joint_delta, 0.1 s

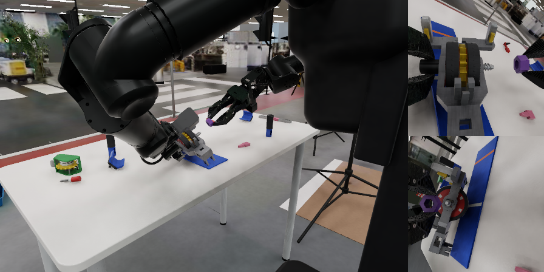R joints -50 -63 78 -109 154 -1 -24, 414 -65 118, 24 80 -55, -94 6 -32, 27. L joints -42 56 -82 -98 5 -3 -1, 452 76 33, 51 -71 -49, -77 -13 -62, 24. Camera -232 644 403, 65 -68 -34, -72 -70 0

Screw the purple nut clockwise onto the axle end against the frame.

R500528504515507489507473 L507486501564510421498476
